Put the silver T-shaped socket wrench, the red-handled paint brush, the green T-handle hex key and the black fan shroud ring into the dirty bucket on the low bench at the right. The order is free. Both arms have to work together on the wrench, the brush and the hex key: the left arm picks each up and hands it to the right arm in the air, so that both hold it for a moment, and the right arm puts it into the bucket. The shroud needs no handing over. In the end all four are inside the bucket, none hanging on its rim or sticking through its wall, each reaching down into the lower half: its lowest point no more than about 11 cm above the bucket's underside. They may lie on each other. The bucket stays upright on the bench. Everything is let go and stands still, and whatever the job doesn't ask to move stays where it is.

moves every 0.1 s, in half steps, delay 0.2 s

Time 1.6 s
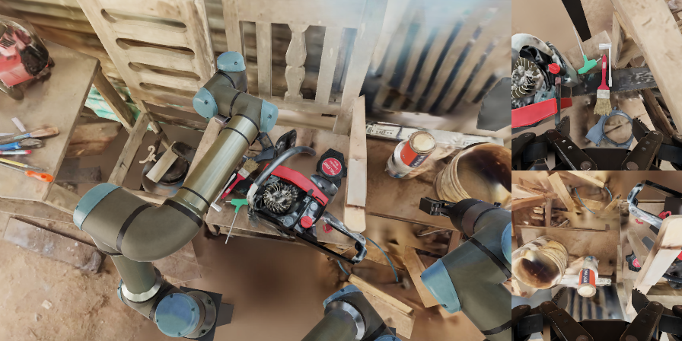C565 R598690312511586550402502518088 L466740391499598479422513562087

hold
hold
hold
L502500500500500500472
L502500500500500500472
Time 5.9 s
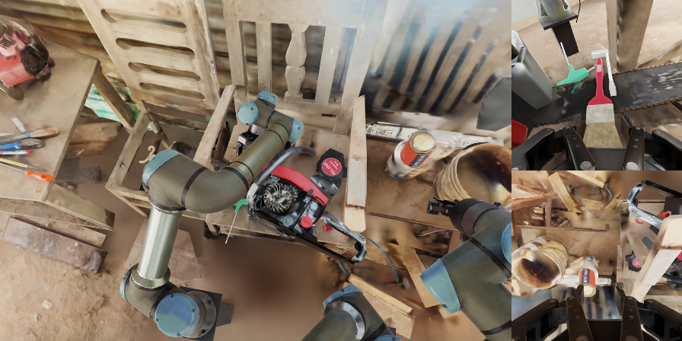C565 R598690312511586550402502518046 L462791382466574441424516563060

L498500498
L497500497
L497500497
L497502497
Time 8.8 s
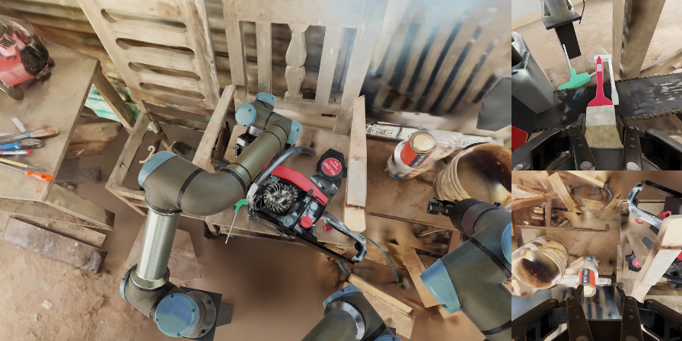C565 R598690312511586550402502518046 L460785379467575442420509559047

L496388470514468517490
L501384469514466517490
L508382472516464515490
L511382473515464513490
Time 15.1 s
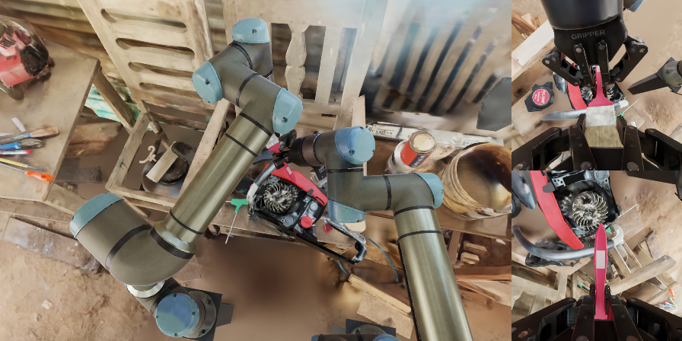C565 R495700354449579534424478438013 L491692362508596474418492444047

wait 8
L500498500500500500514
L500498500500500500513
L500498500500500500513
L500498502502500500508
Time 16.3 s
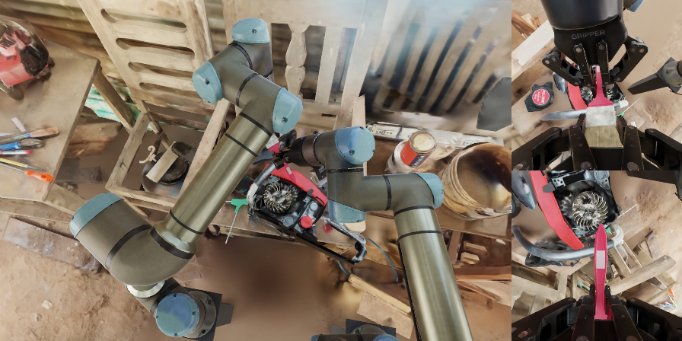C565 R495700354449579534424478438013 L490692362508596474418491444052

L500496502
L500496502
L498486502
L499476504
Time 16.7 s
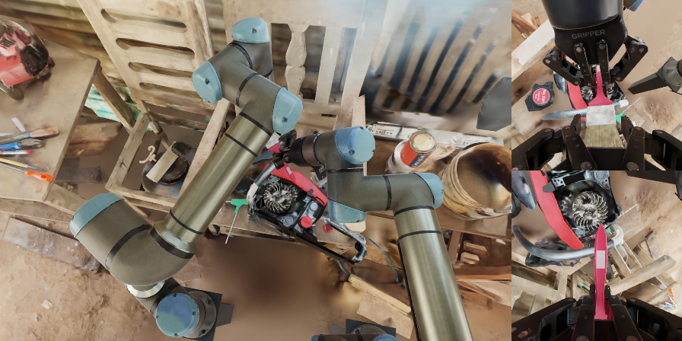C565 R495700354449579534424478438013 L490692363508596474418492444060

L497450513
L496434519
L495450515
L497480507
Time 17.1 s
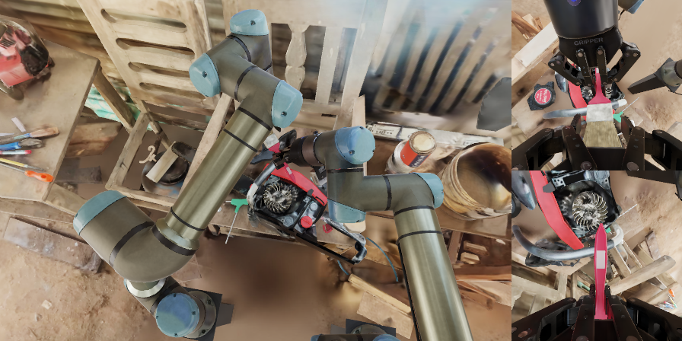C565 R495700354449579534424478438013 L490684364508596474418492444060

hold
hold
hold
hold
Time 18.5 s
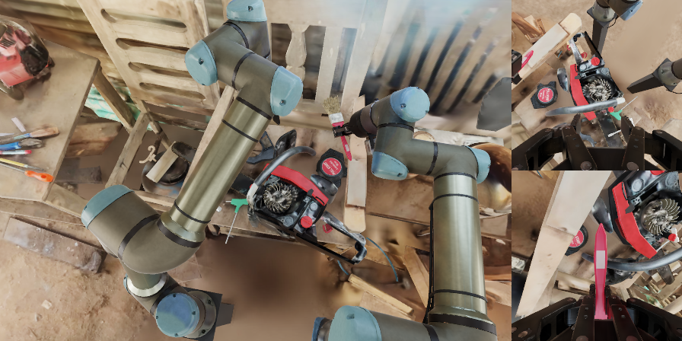C565 R564717382476592530404481480013 L490681365508596474418492444060

R807576474468546493490
R773564473472540492490
R754564443472538496490
R759568411471538496490
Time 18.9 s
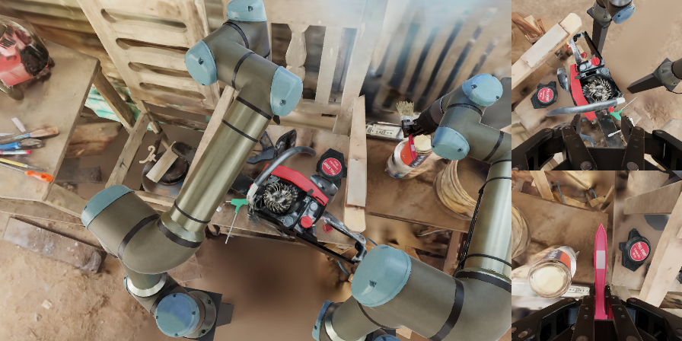C565 R617730379488598517402486510013 L490681365508596474418492444060

R732558419475534497490
R687552410478528501490
R673550401480526502490
R697556379476530501490
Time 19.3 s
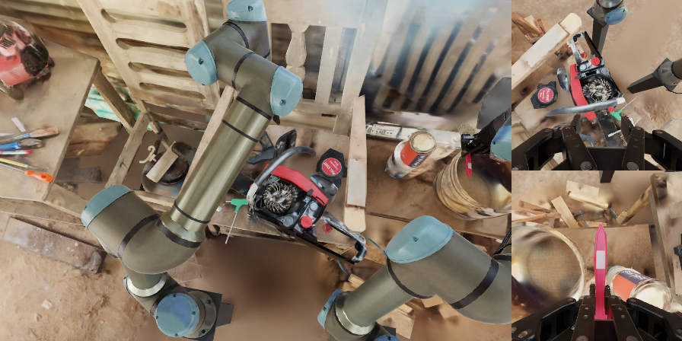C565 R652739366491600504405490530013 L490681365508596474418492444060

R614536420486518501490
R548514465494508501490
R510504492
hold
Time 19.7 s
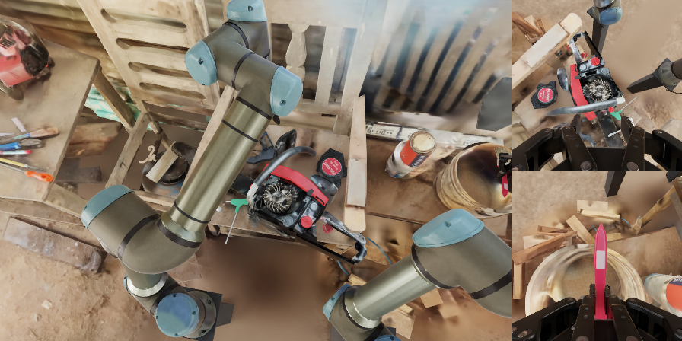C565 R679747349490599495410494544013 L490681365508596474418492444060

hold
hold
R506518507
R516564519500504498490
R530628532501508496490
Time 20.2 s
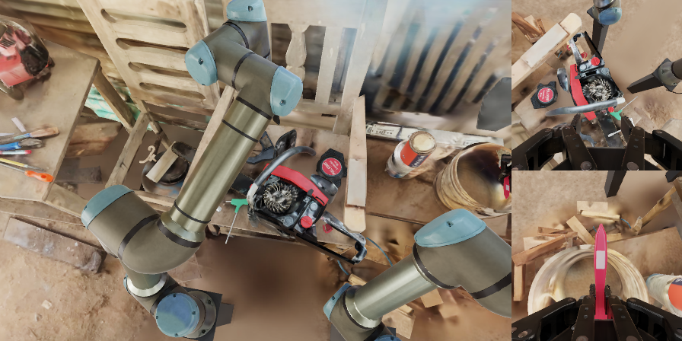C565 R679747350490599495410493544013 L490681365508596474418492444060

R533684540503514493490
R529716539503514493490
R517724531503516493490
R505708521503514493490
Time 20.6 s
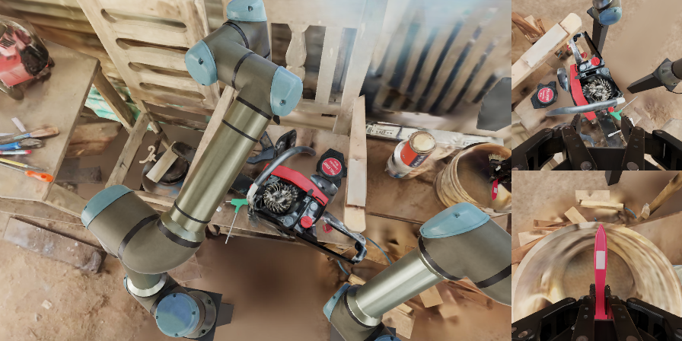C565 R685776356493600497413496550013 L490681365508596474418492444060

R496670511503512495490
R493610506502506498490
R496550501
R498512500
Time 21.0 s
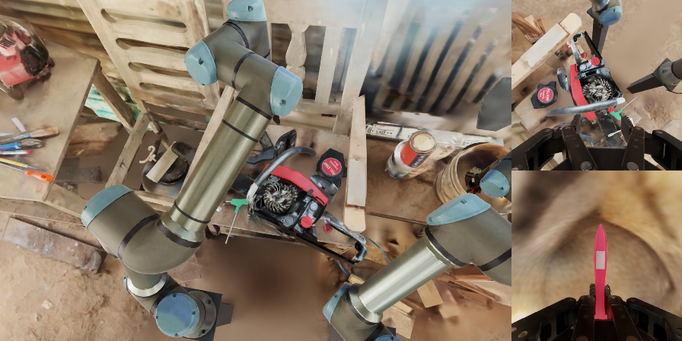C565 R685809359496600499417498556013 L490681365508596474418492444060

hold
hold
hold
R498504500 L500500500500500500474
R498504500 L500500500500500500474
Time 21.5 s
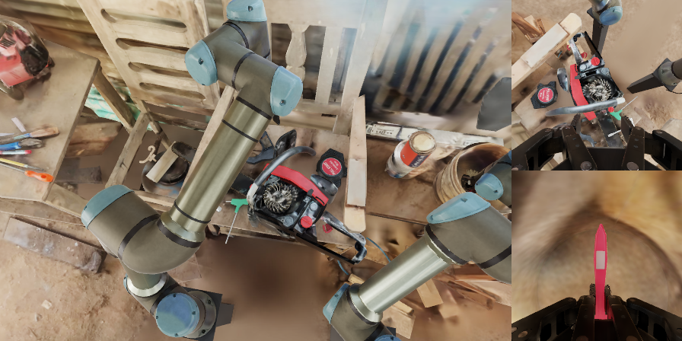C565 R685810359496600499417498556013 L490681365508596474418492444059

R500506500 L500500500500500500475
R500506502 L500500500500500500492
R500508502
R500506500
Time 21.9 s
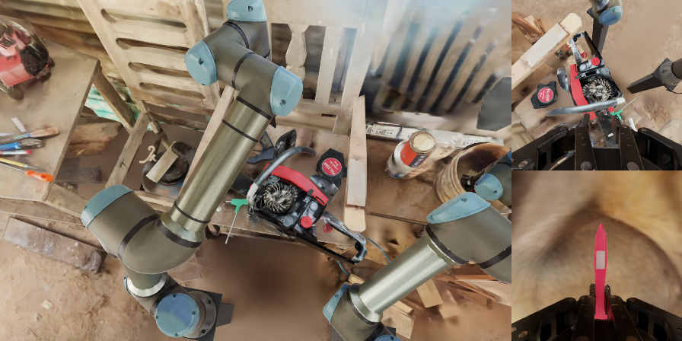C565 R685811359496600499417498556013 L490681365508596474418492444034

R500504502
hold
R500504502
R500504502
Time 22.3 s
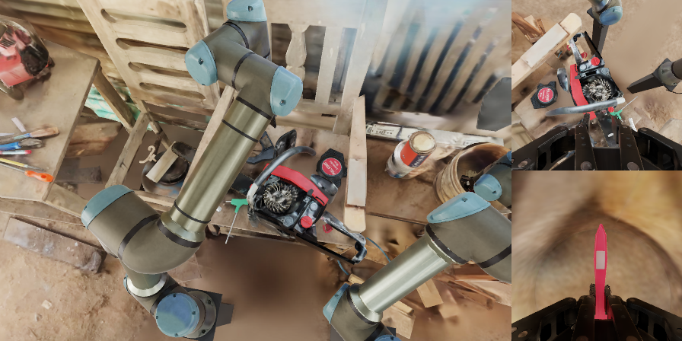C565 R685812359496600499417497556013 L490681365508596474418492444034

R500506502
R500506502
R500506500500502498490
R500506500
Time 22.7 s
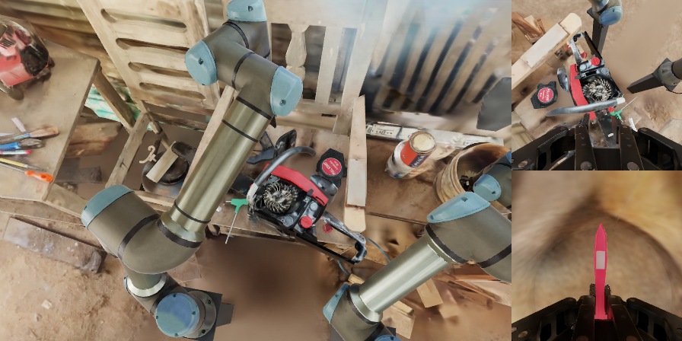C565 R685813359496600499417498556013 L490681365508596474418492444034

R500506500
hold
R500504500
R500504500
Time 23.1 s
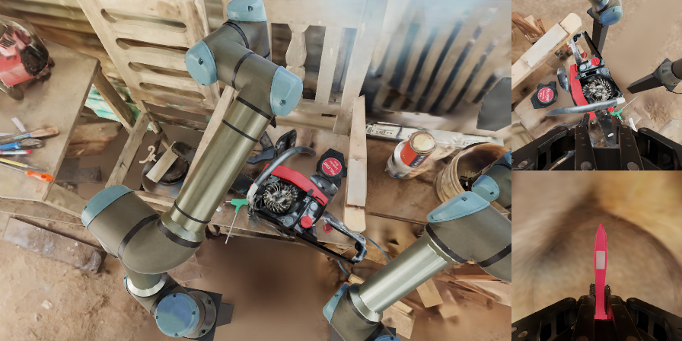C565 R685814359497600499418498557013 L490681365508596474418492444034

R500506500
R500506500
R500506502
R500508500
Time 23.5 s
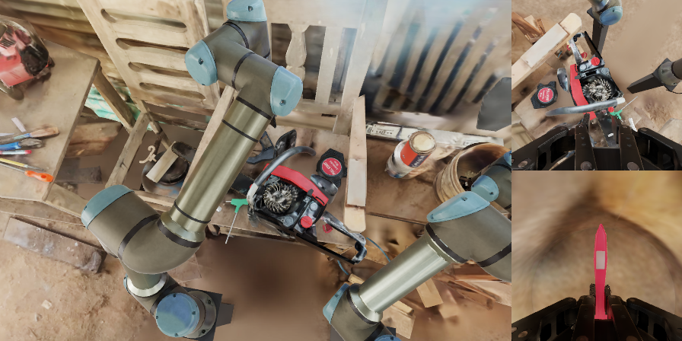C565 R685814359497600499418498557013 L490681365508596474418492444034

R500508500
R500504500
R500500500
hold
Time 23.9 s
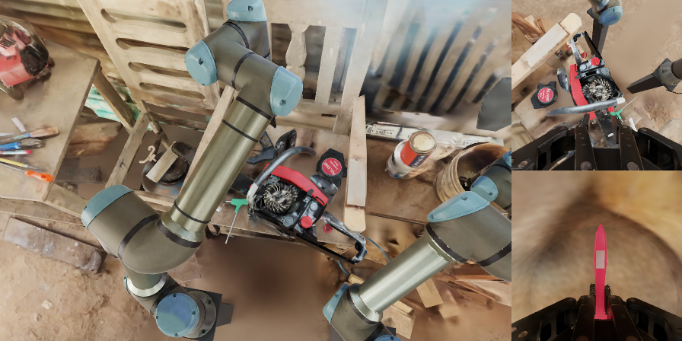C565 R685815359497600499418498557013 L490681365508596474418492444034

R500496500
R500494500
R500494500
R500494502
R502496502
R502496502
R502496502
R502496502
R502496502
R502496502
hold
R500496500500500500516
R500496500500500500516
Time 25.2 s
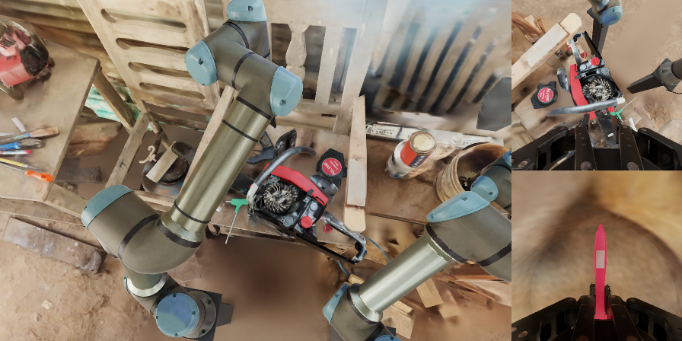C565 R685815359497600499418498557013 L490681365508596474418492444034

R500494500500500500516
R500494500500500500508
R500482498
R499472496498498500500
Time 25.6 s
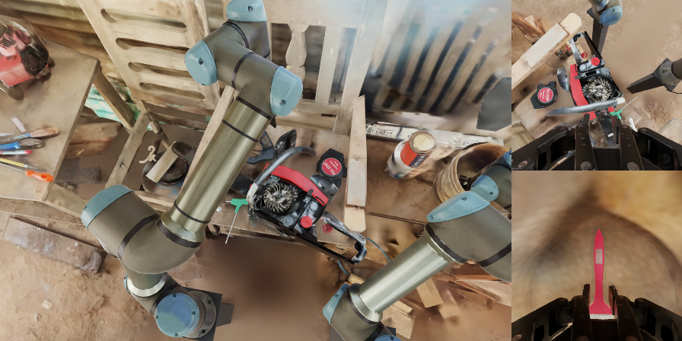C565 R685814359497600499418498557029 L490681365508596474418492444034

R496454493498496502500
R494442491498494502500
R491416488500494502500
R491402486499494504500
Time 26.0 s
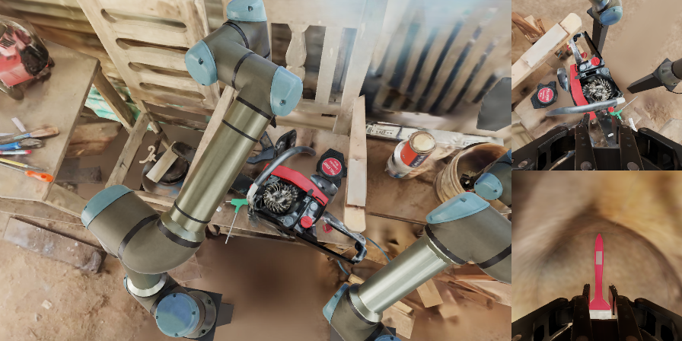C565 R684807358496600498417498555029 L490681365508596474418492444034

R490390482499492504500
R490390484499492504500
R490386482499492504500
R492388483499492504500
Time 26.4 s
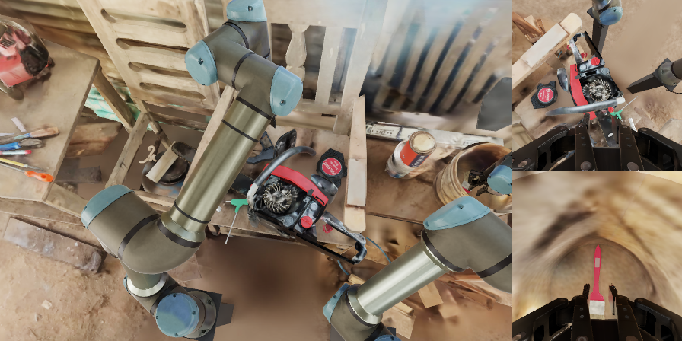C565 R682788355494600496414497551029 L490681365508596474418492444034

R492388483499492504500
R490388484499492504500
R490386482499492504500
R490388482499492504500
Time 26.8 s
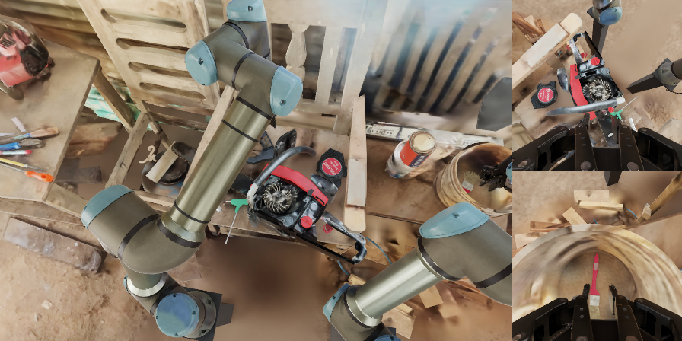C565 R680768352491599495412495547029 L490681365508596474418492444034

R494428489
R497470497
hold
hold
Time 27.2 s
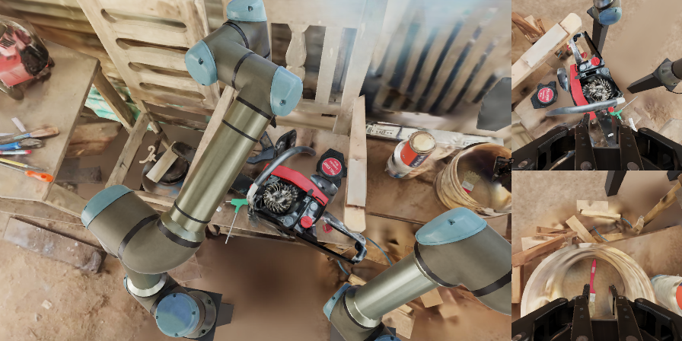C565 R679753350490599494410493544029 L490681365508596474418492444034

L499504504500502498500
L490514519501504494500
L478530538505508485500
L459546554509512476500
L443556566514516470500
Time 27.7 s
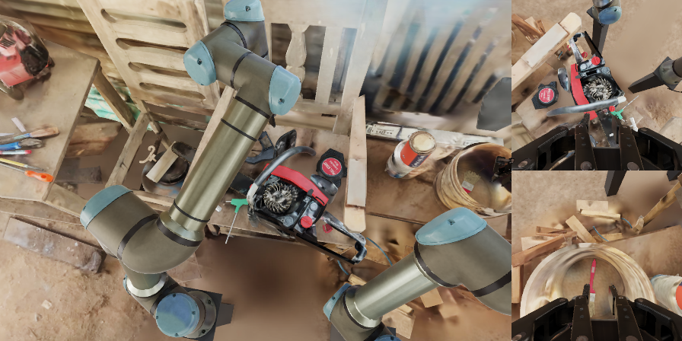C565 R679753350490599494410493544029 L488684368511596475416496446034

L426568572517520468500
L411576571523522466500
L395580564529524465500
L385580554535524466500
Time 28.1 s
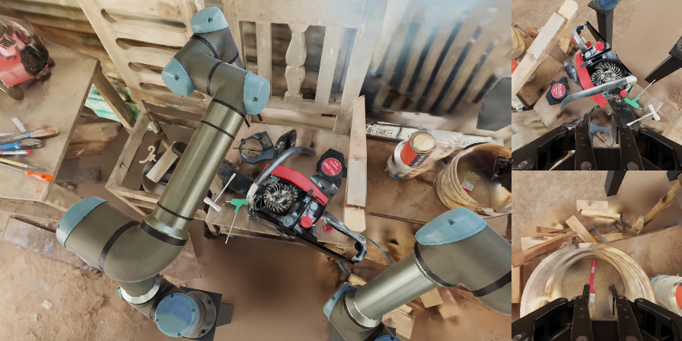C565 R679753350490599494410493544029 L475695381528594483412518457034

L378580541538524469500
L379576526542522475500
L384568513540520479500
L396560500540518485500
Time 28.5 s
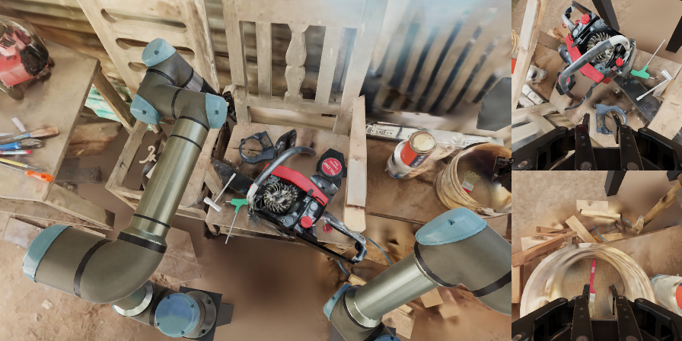C565 R679753350490599494410493544029 L453710389545589499413544478034

L412550493534516488500
L434538490527512492500
L459524491515506495500
L483510496506502499500
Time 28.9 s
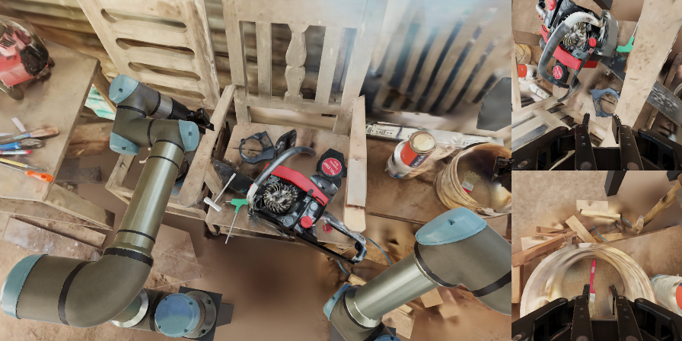C565 R679753350490599494410493544029 L436720389553584514416554498034

hold
hold
hold
hold
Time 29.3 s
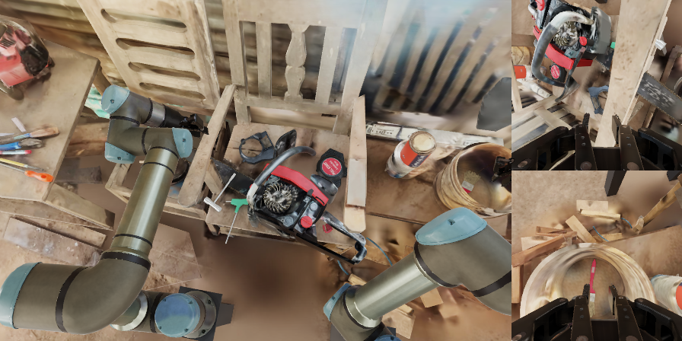C565 R679753350490599494410493544029 L434721388554583516416554500034

L496502499504502499500
L478512494510504498500
L453526484520508498500
L430538470530510498500
L413546456540514497500
L403552441547516500500
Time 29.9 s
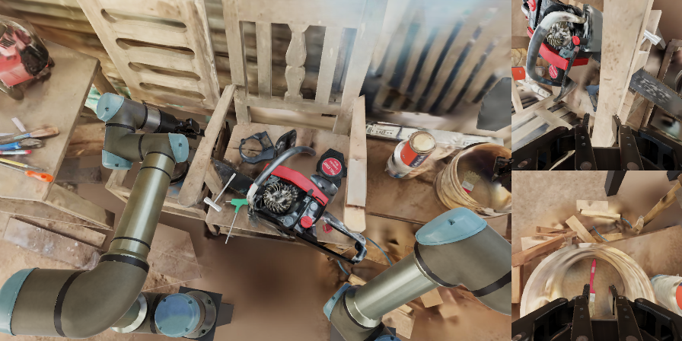C565 R679753350490599494410493544029 L427725386555580522417555509034

L397556422554518503500
L401556405557518508500
L408554389560518513500
L423550380559516518500
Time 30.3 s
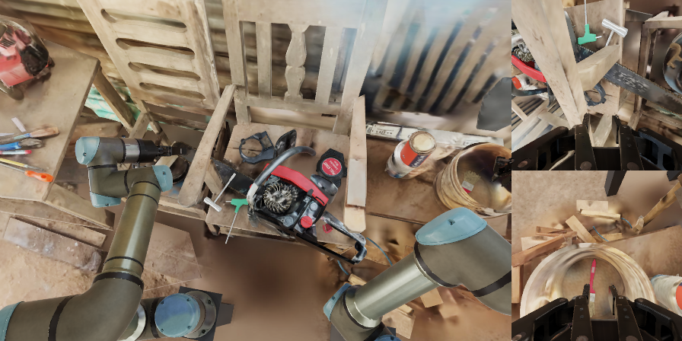C565 R679753350490599494410493544029 L407736370558569543419543539034

L437544372558514522500
L456538374554512523500
L472530383548510524500
L485524401540508522500
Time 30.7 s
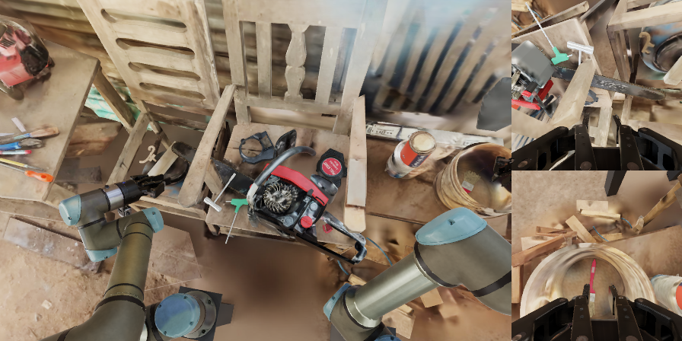C565 R679753350490599494410493544029 L397743350554559560419518555034

L494516424531504518500
L498510451519502512500
L501504477507502505500
L501502494
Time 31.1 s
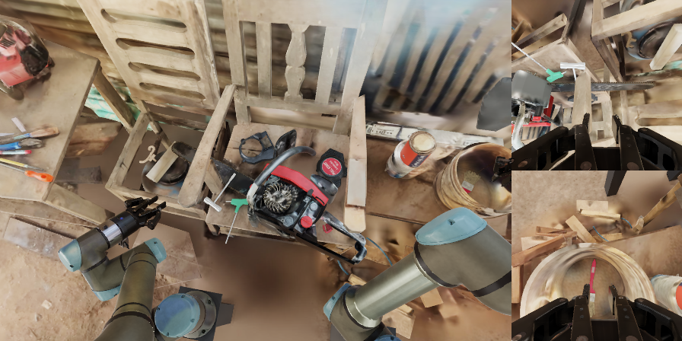C565 R679753350490599494410493544029 L395747335550552570420496560034

hold
hold
hold
hold
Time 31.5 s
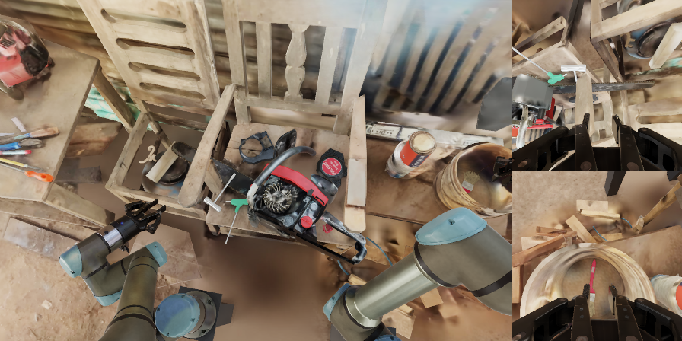C565 R679753350490599494410493544029 L395747335550552569421496561034

L503506505
L514528517495500503500
L532562532487502505500
L553592544479504507500
L569610553475504509500
L583618553476502513500
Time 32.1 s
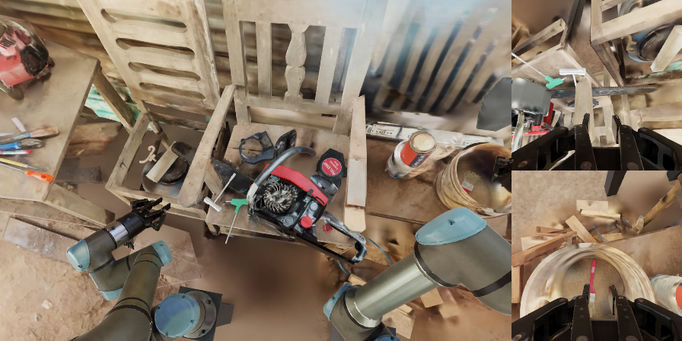C565 R679753350490599494410493544029 L399756340549557566421497561034

L593618549481500514500
L596610538485498514500
L594596529488498513500
L588580520492498512500
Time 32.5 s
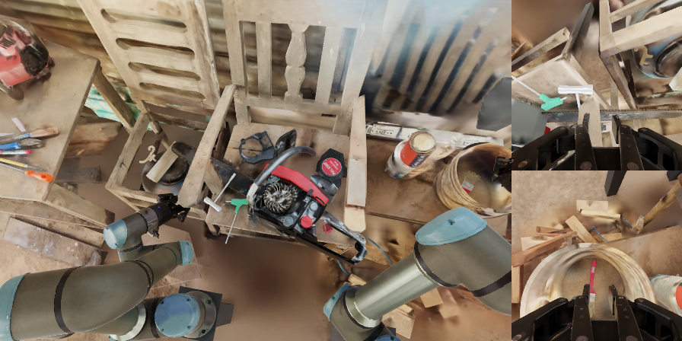C565 R679753350490599494410493544029 L417779350543570557421498562034

L576564512496498509500
L559546506497496507500
L537528500
L516512499
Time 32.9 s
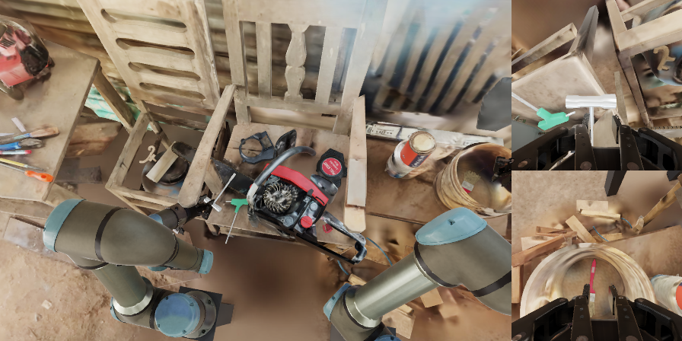C565 R679753350490599494410493544029 L430789352539573556421496561034

L504504499
hold
hold
hold
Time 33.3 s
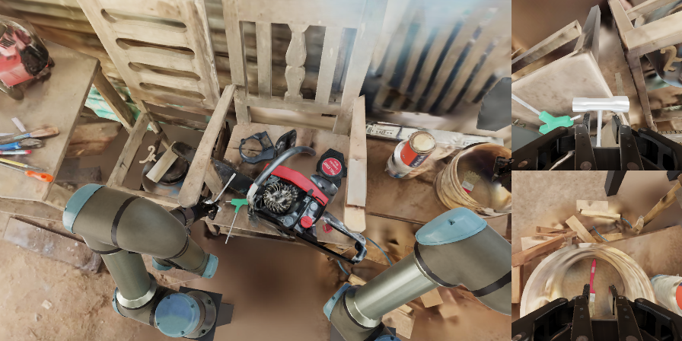C565 R679753350490599494410493544029 L432791352538574556420496560034

R500500500500500500517 L502504502
R500500500500500500517 L505506503
R500500500500500500517 L507508505
R500500500500500500505 L505508505500500502500
L505506505
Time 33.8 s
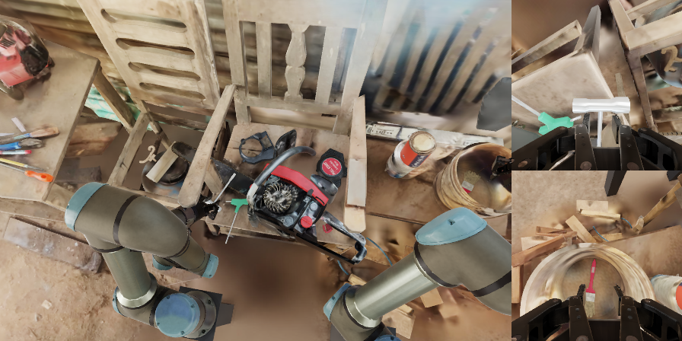C565 R679753350490599494410493544045 L432792353538574556420496560034

L505504505
L505504505
L503506503
L503504503
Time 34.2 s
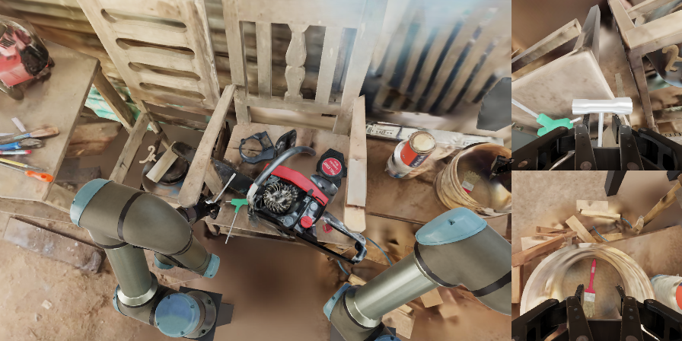C565 R679753350490599494410493544046 L433793354537574556420495560034

L503504503
L503504503
L503504503
L503504503
